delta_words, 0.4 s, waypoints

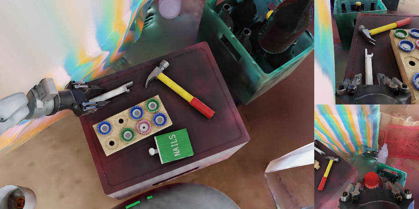R 330 739 459, -56 77 31, 49 0 87, 36. L -142 1034 316, 64 71 29, 42 -1 -91, 35. Camera 1389, 0 96 27, 100 0 0

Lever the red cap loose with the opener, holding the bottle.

R right 0 tipaway 0 close 36 L right 2 down 3 away 1 close 5
